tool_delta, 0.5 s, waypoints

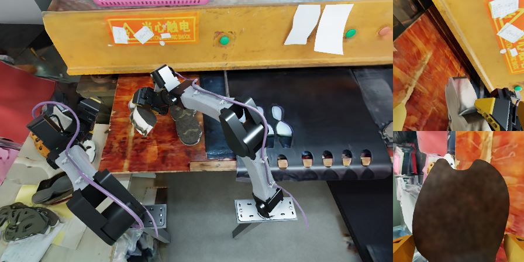R -218 689 528, -75 63 21, 65 76 8, 72. L -367 620 446, 18 32 93, 47 -86 20, 93. Camera 970, -2 86 51, 100 2 0

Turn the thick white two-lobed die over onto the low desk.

R540437453554489512458 L459545521475501462499
